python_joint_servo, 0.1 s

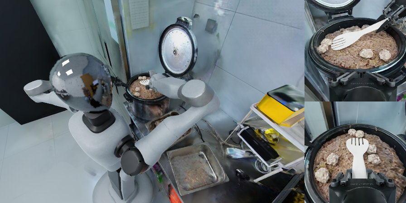R joints -119 -78 89 103 129 -22 10, 478 179 312, 36 59 -72, 88 -48 4, 34. L joints 155 -29 -120 -123 -66 34 40, 386 342 289, 62 -50 -61, -63 -78 -1, 0. Camera -105 -402 1019, 50 47 -73, 68 -73 0
right.servo_j([-2.074, -1.358, 1.553, 1.791, 2.255, -0.389, 0.170])
right.gripper.move(0.034)
left.servo_j([2.713, -0.502, -2.097, -2.143, -1.157, 0.592, 0.697])
left.gripper.move(0.000)

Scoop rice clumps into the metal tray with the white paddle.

right.servo_j([-2.087, -1.352, 1.560, 1.776, 2.300, -0.394, 0.163])
right.gripper.move(0.000)
left.servo_j([2.720, -0.501, -2.094, -2.141, -1.154, 0.601, 0.697])
